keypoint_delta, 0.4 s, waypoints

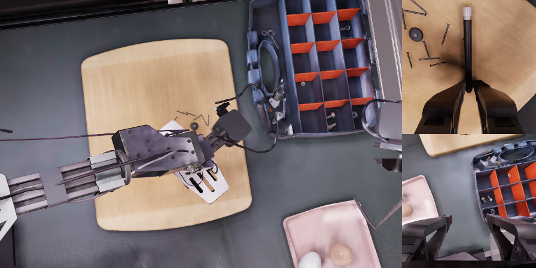R 291 737 103, -41 91 5, 12 -1 99, 54. L -25 857 67, -5 100 -5, 63 -1 -78, 8. Camera 888, 0 99 16, 100 0 0

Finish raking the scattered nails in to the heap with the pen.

R501500500500499500500500500 L488499511496500508506500496
